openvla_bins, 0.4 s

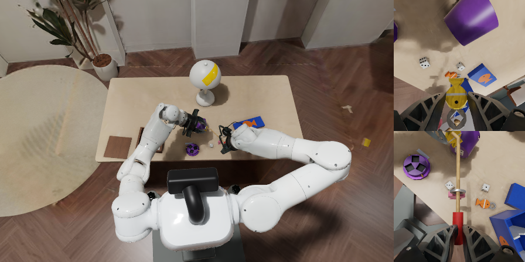R 154 68 1205, -17 16 97, 73 -64 23, 12. L 42 -15 1273, 70 27 66, 29 -95 8, 25. Camera 1251, 0 -47 -88

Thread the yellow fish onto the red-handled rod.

128 128 128 128 128 128 0 136 130 126 126 130 127 43
